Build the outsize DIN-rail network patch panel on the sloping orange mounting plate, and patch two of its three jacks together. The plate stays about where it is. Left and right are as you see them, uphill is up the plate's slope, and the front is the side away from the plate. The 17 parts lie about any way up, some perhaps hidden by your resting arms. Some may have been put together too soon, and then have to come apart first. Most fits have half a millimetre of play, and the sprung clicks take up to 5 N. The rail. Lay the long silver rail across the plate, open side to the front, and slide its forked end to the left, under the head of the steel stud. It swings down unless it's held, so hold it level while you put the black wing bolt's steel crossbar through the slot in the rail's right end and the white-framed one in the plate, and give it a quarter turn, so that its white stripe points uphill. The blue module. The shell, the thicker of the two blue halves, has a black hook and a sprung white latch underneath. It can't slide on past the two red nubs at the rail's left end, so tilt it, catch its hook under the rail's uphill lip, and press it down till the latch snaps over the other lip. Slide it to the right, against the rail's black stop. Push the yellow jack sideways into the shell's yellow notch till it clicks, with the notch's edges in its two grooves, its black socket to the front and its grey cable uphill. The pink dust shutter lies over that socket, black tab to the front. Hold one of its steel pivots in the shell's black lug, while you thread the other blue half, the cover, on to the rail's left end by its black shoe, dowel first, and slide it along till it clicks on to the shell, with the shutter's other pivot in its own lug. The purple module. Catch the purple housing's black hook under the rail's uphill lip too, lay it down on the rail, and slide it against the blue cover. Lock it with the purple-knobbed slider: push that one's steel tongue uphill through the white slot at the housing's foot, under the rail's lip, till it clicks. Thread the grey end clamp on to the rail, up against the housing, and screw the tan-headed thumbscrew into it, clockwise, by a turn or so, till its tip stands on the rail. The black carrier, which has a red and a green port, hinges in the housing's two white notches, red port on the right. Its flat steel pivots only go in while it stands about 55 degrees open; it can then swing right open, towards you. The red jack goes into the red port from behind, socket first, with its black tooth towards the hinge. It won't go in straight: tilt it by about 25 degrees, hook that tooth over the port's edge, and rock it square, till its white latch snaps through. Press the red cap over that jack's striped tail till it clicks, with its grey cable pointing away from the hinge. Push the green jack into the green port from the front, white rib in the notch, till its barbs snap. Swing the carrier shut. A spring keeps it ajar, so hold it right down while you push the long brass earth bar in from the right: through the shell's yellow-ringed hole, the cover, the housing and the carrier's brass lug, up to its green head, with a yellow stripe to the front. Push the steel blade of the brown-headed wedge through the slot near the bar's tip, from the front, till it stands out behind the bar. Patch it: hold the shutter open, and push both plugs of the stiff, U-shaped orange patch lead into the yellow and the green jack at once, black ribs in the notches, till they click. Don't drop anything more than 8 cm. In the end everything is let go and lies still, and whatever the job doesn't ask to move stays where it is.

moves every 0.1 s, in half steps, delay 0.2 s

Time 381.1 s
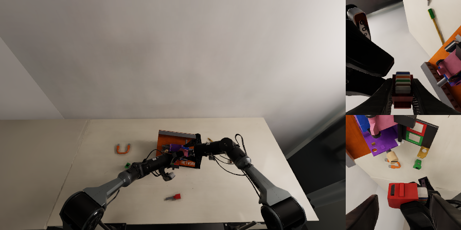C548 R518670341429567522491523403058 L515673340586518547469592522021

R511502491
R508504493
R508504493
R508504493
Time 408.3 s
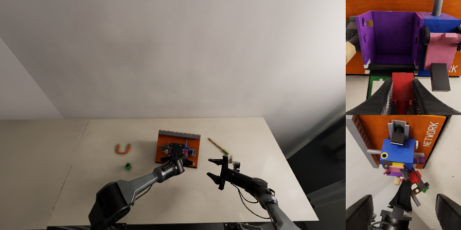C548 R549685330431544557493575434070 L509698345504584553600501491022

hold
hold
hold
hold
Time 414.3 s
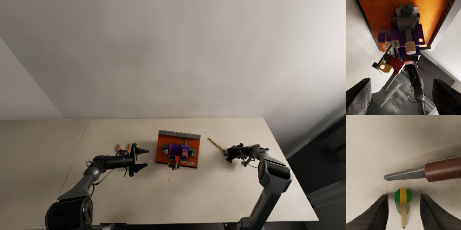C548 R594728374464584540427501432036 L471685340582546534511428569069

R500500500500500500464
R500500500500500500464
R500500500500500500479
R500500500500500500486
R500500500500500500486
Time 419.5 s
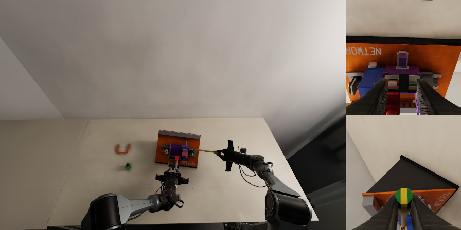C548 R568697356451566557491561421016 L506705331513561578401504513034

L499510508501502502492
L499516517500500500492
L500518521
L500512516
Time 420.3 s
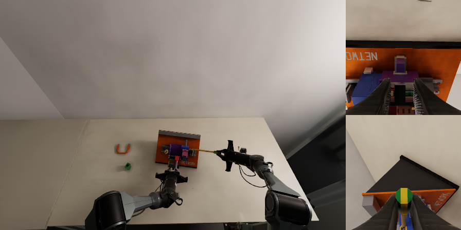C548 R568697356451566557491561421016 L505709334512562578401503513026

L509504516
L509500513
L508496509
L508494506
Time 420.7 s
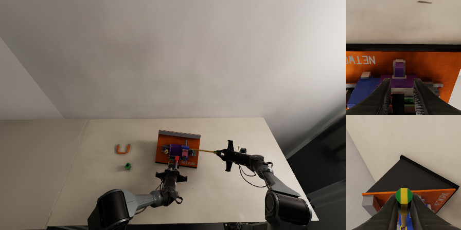C548 R568697356451566557491561421016 L505711336512562578401502513026

L507494505
L508492503
L508492503
L505494503
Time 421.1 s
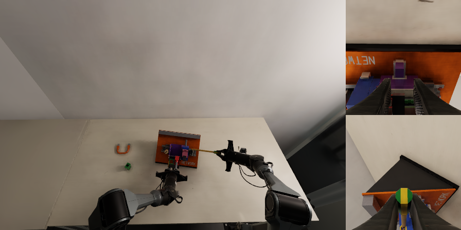C548 R568697356451566557491561421016 L505711337512562578401503513026

hold
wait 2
L500498500500500500495
L500500500501500502495
L500500500501500502495
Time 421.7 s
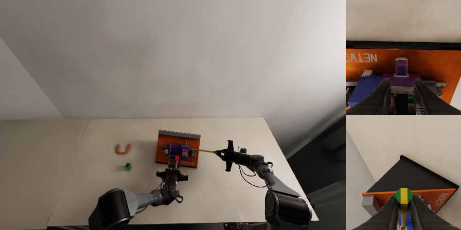C548 R568697356451566557491561421016 L506710337513561578401504513025

L500500500500500500495
L500498500500500500495
L500498500500500500495
L500498500500502500495
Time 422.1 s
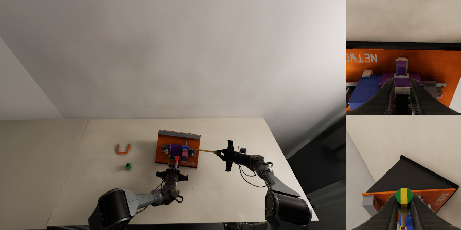C548 R568697356451566557491561421016 L506710337513561578401503513018

L500498500500500500495
L500500500500500500495
L500500500500500500495
L500500500500500500495
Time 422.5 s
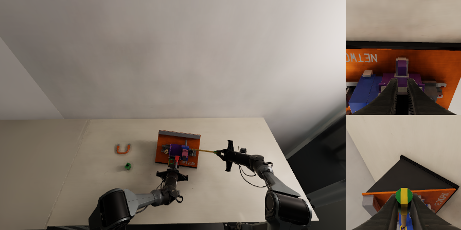C548 R568697356451566557491561421016 L506710337513561578401504513012

L500500500500500500495
L500500500500500500509
hold
hold
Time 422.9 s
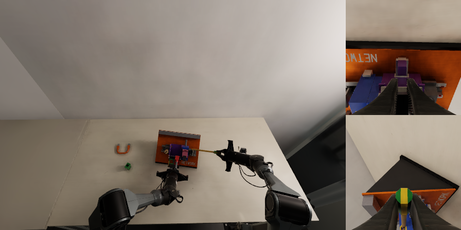C548 R568697356451566557491561421016 L506710337513561578401504513012

hold
R497500500 L499482498503500500500
R496498501 L500464497
R494498500 L498448501506500500500
R494498500 L498436507507498499500
R494498500503502500490 L497434515509498498500
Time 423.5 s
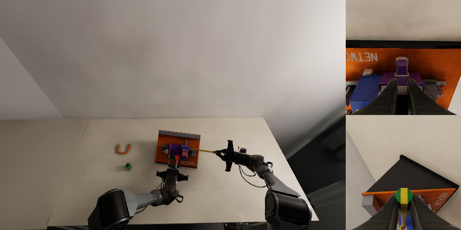C548 R568697356451566557491561421016 L506709337513561578401503514012

R496500501 L498432523509498498500
L500436531509498498500
R503500503 L502436536511498498500
R505500503 L502442543511498498500
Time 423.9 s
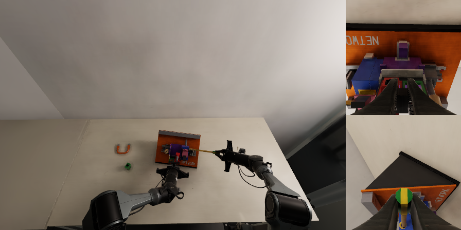C548 R566696356450565557490561421016 L506702339513560579401503514012

R505502503 L504450547509500498500
R504502502 L505458551509500498500
L506468553507500499500
L506482553
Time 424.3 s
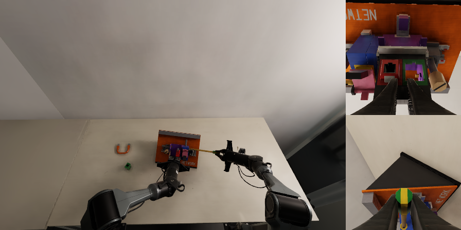C548 R567696356451565558490562422016 L507694345513556582401503514012

L506488553
L506494537
L503502531
L503506529
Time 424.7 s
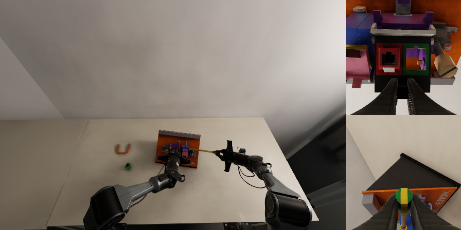C548 R567697356451565558490562422016 L508690353513554583401504513012

L503508529
L505510525
L504512520
L504514517
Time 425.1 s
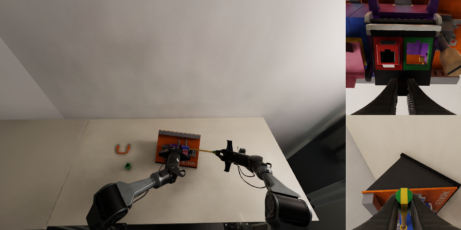C548 R567697356451565558490562422016 L508690358513553584401503513012

L504516517
L504518517
L503516516
L502514509
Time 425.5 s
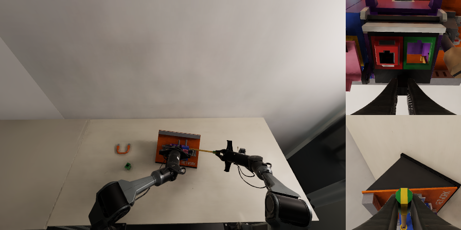C548 R567696356451565558490562422016 L509691360513553584401503513012

L502512506
L501512504
L503512503
L503512503
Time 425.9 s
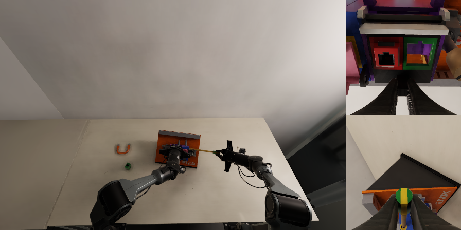C548 R567696356451565558490562422016 L509691362513553584401503514012

L501512502
L500510500
L500506500
L499506498
L499506498
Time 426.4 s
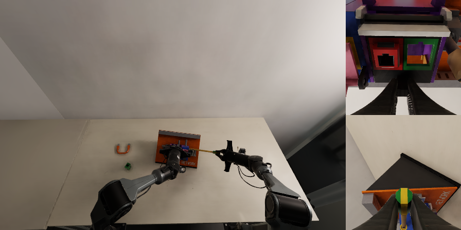C548 R567696356451565558490562422016 L509692362513553584401503514012

L499506498
L499506498
L499506498
L499506498
L499506498
L499504498
L499504498
L499504498
L499504498
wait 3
R498500501
R497500503
R496500501
R496500501
hold
R497498500
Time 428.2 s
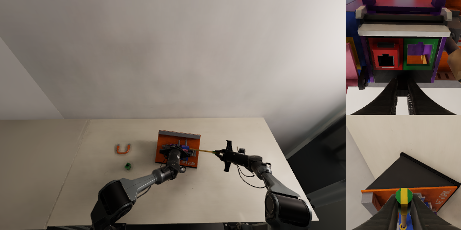C548 R566696356451565558491562422016 L509692362513553584401503513012

hold
R497498500
R497500500
R499500498
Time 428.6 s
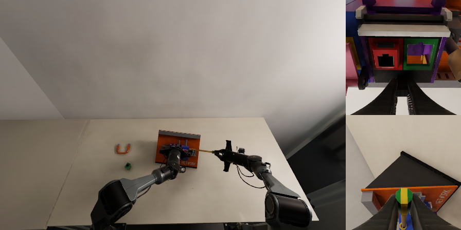C548 R566696356451565558491562422016 L509692362513553584401503514012

hold
R500500500
R496500501
R494500502
R491500502
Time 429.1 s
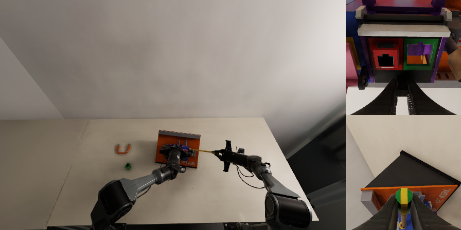C548 R565696356451565558491562422016 L509692362513553584401503514012

R491500502
R493500501
R496500501
hold
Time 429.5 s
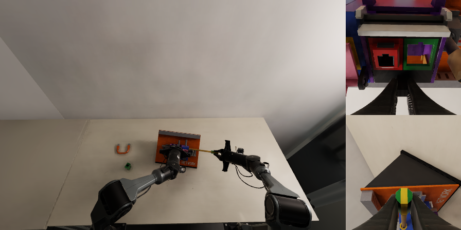C548 R564696356452565558491562422016 L509692362513553584401503514012

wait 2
R484500503
R470500505
R474500504
R474500504
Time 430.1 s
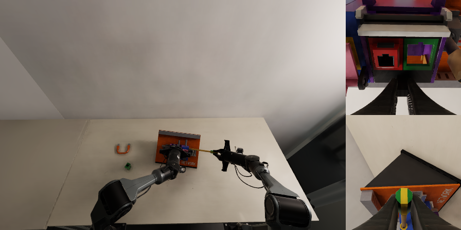C548 R563696357452565558490562422016 L509692362513553584401503514012

R475502505
R473502505
R481502503
R484502503
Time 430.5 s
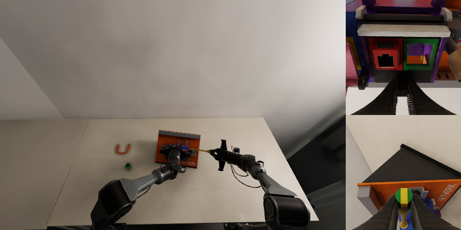C548 R559696357452565558490562422016 L509692362513553584401503514012

R484502503
R480502504
R478502505
R481502506
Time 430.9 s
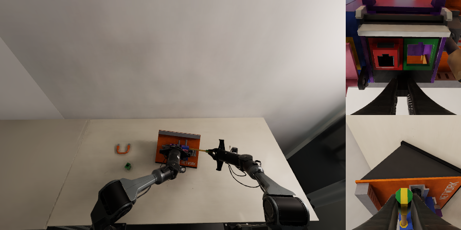C548 R556696357452565559490563423016 L509692362513553584401503514012

R485502505
R491502505
R495502504
R495502504
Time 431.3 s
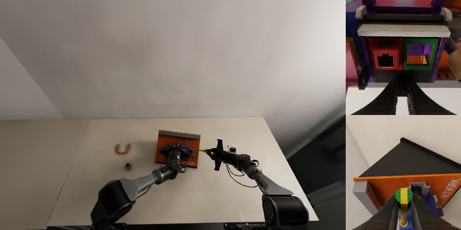C548 R554696358452565559490562423016 L509692362513553584401503514012

R495502504
R495502504
R497502503
hold
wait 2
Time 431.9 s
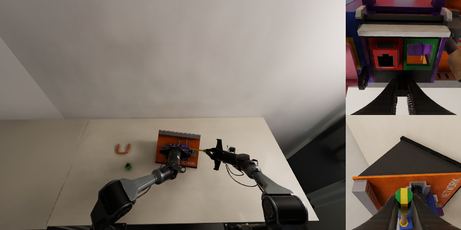C548 R553696358452565558490562422016 L509692362513553584401503514012

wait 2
R484500503
R469500503
R456500507499502498490
R453500506
R467500505
